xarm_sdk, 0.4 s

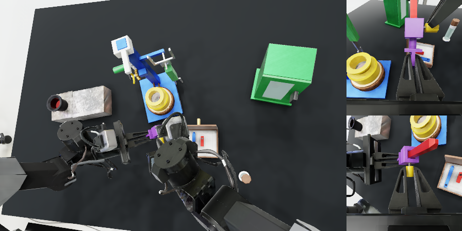R 334 -35 173, 52 55 -65, 28 -83 -48, 11. L 349 12 131, 31 -92 -25, -95 -31 -3, 5. Camera 302 -190 703, 17 24 -96, 5 -97 -23
right.set_servo_cartesian([333.9, -35.2, 173.0, -143.3, -36.2, -5.0])
right.set_gripper_position(101)
left.set_servo_cartesian([349.3, 12.4, 131.3, -173.2, -75.4, -78.6])
left.set_gripper_position(44)

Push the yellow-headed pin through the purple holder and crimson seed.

right.set_servo_cartesian([341.8, -32.6, 172.9, -143.4, -36.3, -5.0])
right.set_gripper_position(0)
left.set_servo_cartesian([349.2, 12.4, 131.3, -172.8, -75.5, -79.0])
left.set_gripper_position(0)
